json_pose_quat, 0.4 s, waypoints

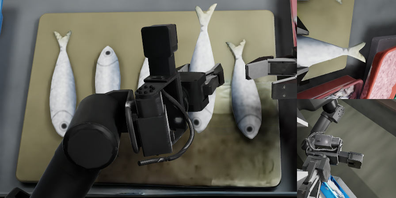R 372 -114 1023, -30 93 20, 64 35 -68, 73. L 426 -25 927, 63 -38 -68, -15 -92 37, 55. Camera 153 -2 1624, 30 11 -95, 3 -99 -10
{"right": {"position": [0.372, -0.114, 1.023], "rotation": [0.751, -0.536, -0.336, -0.188], "gripper": 0.073}, "left": {"position": [0.426, -0.025, 0.927], "rotation": [0.203, 0.917, -0.006, 0.344], "gripper": 0.055}}

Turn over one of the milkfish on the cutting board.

{"right": {"position": [0.377, -0.140, 1.029], "rotation": [0.751, -0.536, -0.337, -0.187]}, "left": {"position": [0.445, -0.036, 0.882], "rotation": [0.063, 0.966, -0.006, 0.251], "gripper": 0.049}}
